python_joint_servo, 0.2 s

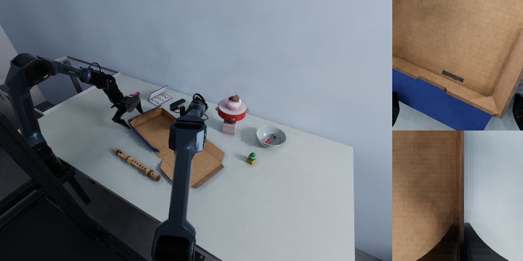R joints 23 144 -115 35 49 -67, 480 18 22, 17 54 -82, 95 -30 0, 2. L joints -4 108 -64 -21 39 101, 380 229 47, 24 -26 -94, -97 -5 -24, 100. Camera -109 -429 657, 63 39 -67, 52 -85 0
right.servo_j([0.410, 2.505, -2.000, 0.615, 0.855, -1.178])
right.gripper.move(0.002)
left.servo_j([-0.078, 1.889, -1.109, -0.367, 0.676, 1.767])
left.gripper.move(0.100)

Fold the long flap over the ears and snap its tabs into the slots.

right.servo_j([0.410, 2.504, -2.000, 0.615, 0.854, -1.177])
right.gripper.move(0.000)
left.servo_j([-0.008, 1.894, -1.096, -0.524, 0.678, 1.835])
